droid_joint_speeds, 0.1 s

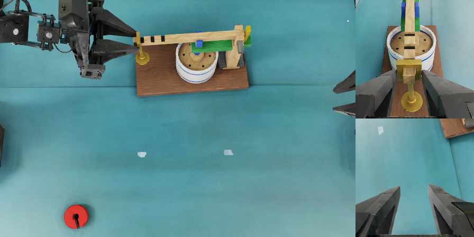R joints -26 -57 57 12 54 -20, 54 -271 210, 10 60 -79, 99 -17 0, 25. L joints 42 1 49 63 -42 -39, 190 89 150, 6 -92 -38, -100 -7 1, 24. Camera -157 4 837, 27 0 -96, 0 -100 0

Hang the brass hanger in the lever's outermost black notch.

[0.00, 0.00, 0.00, 0.00, 0.00, 0.00, 0.60, -0.04, 0.04, -0.06, -0.03, 0.03, 0.01, 1.00]
